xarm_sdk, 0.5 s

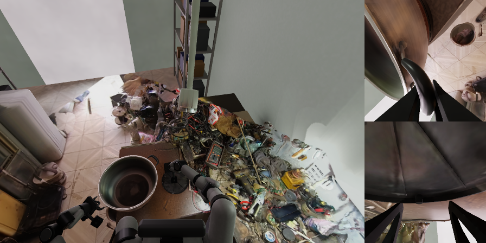R 555 25 18, 48 10 -87, -17 99 2, 65. L 231 417 189, 53 -21 -82, -58 61 -53, 16. Camera -128 -4 1200, 70 -4 -71, -2 -100 3
right.set_servo_cartesian([555.1, 24.6, 18.5, 178.6, 29.7, -170.9])
right.set_gripper_position(610)
left.set_servo_cartesian([230.5, 417.4, 188.9, -146.9, 11.9, -128.9])
left.set_gripper_position(147)

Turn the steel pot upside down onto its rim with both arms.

right.set_servo_cartesian([502.7, 4.1, 8.8, 179.7, 26.6, -168.5])
right.set_gripper_position(623)
left.set_servo_cartesian([230.6, 417.4, 189.0, -147.0, 11.9, -128.8])
left.set_gripper_position(0)
